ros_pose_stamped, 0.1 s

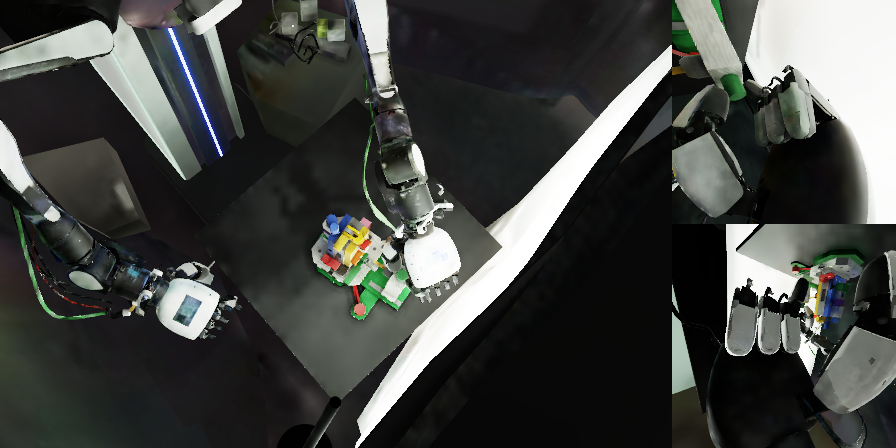R 400 -299 126, -6 79 -61, -100 -8 -1, 55, tips 35 114 71, 39 35 78, 22 74 5, 36 74 -9, 47 74 -25. L 629 -32 140, -11 -68 -72, 99 -7 -9, 19, tips 43 -94 74, 42 -46 76, 28 -73 16, 41 -70 3, 56 -67 -11. Camera 691 -271 1244, -19 19 -96, 70 71 0
right_pose: {position: {x: 0.4001, y: -0.2985, z: 0.1260}, orientation: {x: -0.660, y: 0.606, z: 0.324, w: 0.304}}
right_gripper: {position: 0.0549}
right_thumb: {thumb_x: 0.0346, thumb_y: 0.1143, thumb_z: 0.0712}
right_index: {index_x: 0.0389, index_y: 0.0348, index_z: 0.0778}
right_middle: {middle_x: 0.0217, middle_y: 0.0742, middle_z: 0.0048}
right_ring: {ring_x: 0.0362, ring_y: 0.0737, ring_z: -0.0093}
right_little: {little_x: 0.0471, little_y: 0.0740, little_z: -0.0250}
left_pose: {position: {x: 0.6293, y: -0.0316, z: 0.1401}, orientation: {x: 0.666, y: 0.646, z: -0.299, w: 0.223}}
left_gripper: {position: 0.0188}
left_thumb: {thumb_x: 0.0427, thumb_y: -0.0942, thumb_z: 0.0743}
left_index: {index_x: 0.0423, index_y: -0.0461, index_z: 0.0762}
left_middle: {middle_x: 0.0279, middle_y: -0.0727, middle_z: 0.0164}
left_ring: {ring_x: 0.0413, ring_y: -0.0702, ring_z: 0.0027}
left_little: {little_x: 0.0557, little_y: -0.0674, little_z: -0.0115}

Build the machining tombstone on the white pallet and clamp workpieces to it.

right_pose: {position: {x: 0.4000, y: -0.2987, z: 0.1259}, orientation: {x: -0.660, y: 0.607, z: 0.324, w: 0.303}}
right_gripper: {position: 0.0600}
right_thumb: {thumb_x: 0.0347, thumb_y: 0.1137, thumb_z: 0.0711}
right_index: {index_x: 0.0390, index_y: 0.0355, index_z: 0.0776}
left_pose: {position: {x: 0.6235, y: -0.0331, z: 0.1401}, orientation: {x: 0.677, y: 0.634, z: -0.305, w: 0.218}}
left_gripper: {position: 0.0000}
left_thumb: {thumb_x: 0.0431, thumb_y: -0.0941, thumb_z: 0.0740}
